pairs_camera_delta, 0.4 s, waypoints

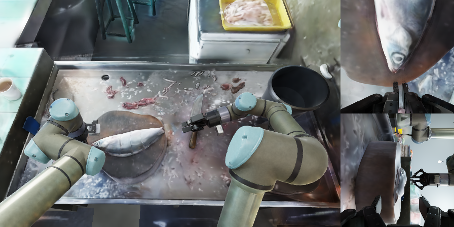R 63 66 975, -96 29 -3, -10 -44 -89, 63. L -373 135 907, -14 48 87, 13 88 -47, 8. Camera 1015, 0 -47 -88

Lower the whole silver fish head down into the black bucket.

R: position x=-1 y=+1 z=+2 rotation rx=-0.2 ry=+0.0 rz=+0.0 grip=+1 | L: position x=-3 y=+7 z=+15 rotation rx=+0.3 ry=+0.0 rz=+0.0 grip=-1
